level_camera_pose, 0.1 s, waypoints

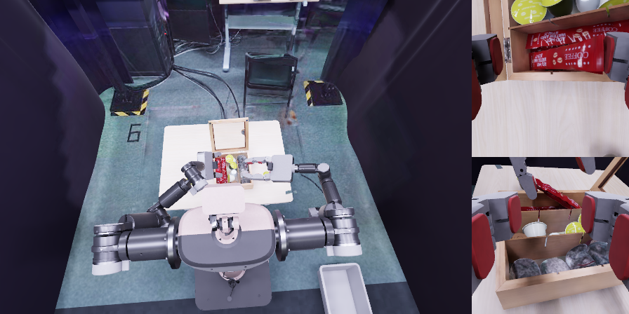R 59 1306 615, -91 38 18, 15 -10 98, 69. L -101 1351 662, 26 85 45, 3 46 -89, 106. Camera 1466, 0 88 47, 100 0 0
R515826404409538518515490598069 L475838415526585545503546411106

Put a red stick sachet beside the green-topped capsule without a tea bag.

R515825405409538518515489598069 L475838415527587541503542409106
